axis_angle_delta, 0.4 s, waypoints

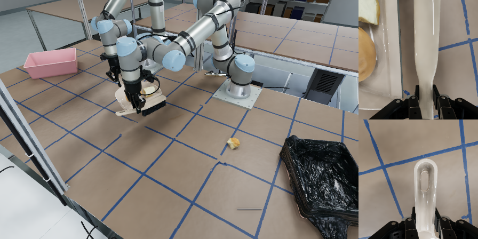R 458 -167 142, 4 16 -99, -97 25 0, 30. L 602 68 153, 0 0 -100, 25 97 0, 26. Camera 1158 643 763, -64 -40 -65, -53 85 0

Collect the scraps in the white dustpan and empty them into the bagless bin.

right position: 0.0 0.0 0.1; rotation: 1.00 -0.05 0.01 0.6; gripper: 0.0
left position: 0.0 0.1 0.2; gripper: 0.0
